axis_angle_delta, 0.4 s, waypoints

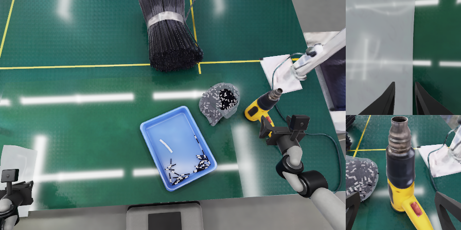R 519 -423 200, 91 -7 -40, -8 -100 0, 89. L 374 519 16, 53 12 -84, 1 -99 -14, 24. Camera 340 -22 852, 32 -6 -95, -8 -100 3

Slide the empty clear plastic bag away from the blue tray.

right position: 0.0 0.0 0.0; gripper: 9.0
left position: -1.8 1.0 -0.4; rotation: -0.12 0.98 -0.17 1.0; gripper: 2.4
